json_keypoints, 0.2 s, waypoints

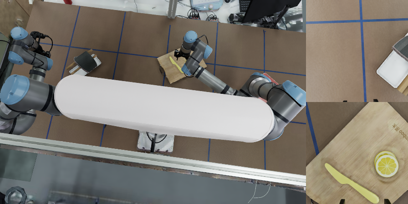R 542 -124 121, -4 3 -100, -21 -98 -2, 66. L 387 827 236, 2 0 -100, -5 -100 0, 46. Camera -185 29 1581, 25 2 -97, 12 -99 1
{"right": {"points": [545.8, -127.4, 240.9, 550.6, -81.7, 122.1, 532.5, -165.6, 120.1]}, "left": {"points": [385.1, 826.7, 356.2, 385.6, 794.0, 236.1, 388.7, 859.4, 236.2]}}

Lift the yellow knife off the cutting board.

{"right": {"points": [566.0, -238.2, 293.4, 586.3, -195.3, 175.1, 533.5, -263.3, 172.7]}, "left": {"points": [385.1, 826.7, 356.2, 385.6, 793.8, 236.2, 388.7, 859.5, 236.2]}}
